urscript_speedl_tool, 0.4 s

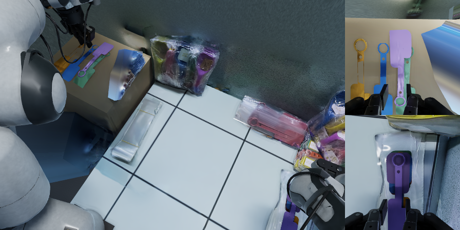R 427 850 124, -3 100 1, 92 3 -40, 33. L -329 702 684, 5 100 -2, 88 -5 -48, 33. Camera 954, 0 88 47, 100 0 0

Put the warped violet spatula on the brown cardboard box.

speedl(in_tool([0.000, 0.000, 0.000, 0.00, 0.00, 0.00]), a=5) # right
rq_move(162) # right
speedl(in_tool([0.000, 0.001, 0.001, 0.00, 0.00, 0.00]), a=5) # left
rq_move(161) # left
